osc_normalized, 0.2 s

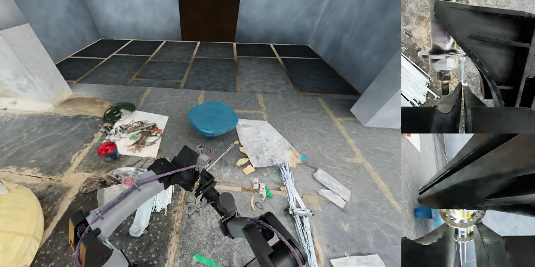R 355 -40 219, 72 68 13, -6 -12 99, 22. L 292 -6 214, 39 -36 -85, -62 -78 5, 2. Camera -44 -53 876, 70 2 -71, 3 -100 0

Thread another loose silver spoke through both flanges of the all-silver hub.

[-0.002, -0.001, 0.000, 0.000, 0.000, 0.000, 1.00, 0.027, -0.036, -0.001, -0.038, -0.024, -0.004, 1.00]
